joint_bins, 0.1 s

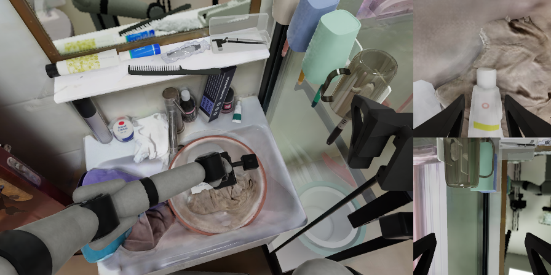R joints 12 70 108 -140 23 -67 -91, 277 -242 697, 93 2 -37, -3 100 -2, 90. L joints -28 1 -63 -68 -4 52 -27, 429 -84 79, 15 -23 -96, -97 -24 -10, 41. Camera 90 -44 954, 48 3 -88, 4 -100 -1

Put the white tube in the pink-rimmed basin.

128 128 128 128 128 128 128 253 124 135 126 113 134 137 128 131
